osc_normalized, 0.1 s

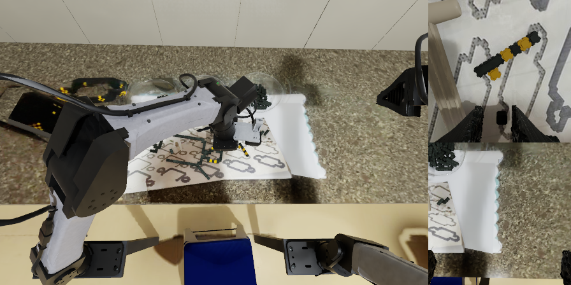R 272 -353 315, 48 -1 -88, 2 -100 2, 94. L 308 -72 23, -3 -24 -97, -100 8 1, 25. Camera 72 -5 575, 40 -3 -91, -1 -100 3

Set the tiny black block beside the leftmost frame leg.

[0.000, 0.000, 0.000, 0.000, 0.000, 0.000, -1.00, 0.000, 0.000, 0.000, 0.000, 0.000, 0.000, 0.50]
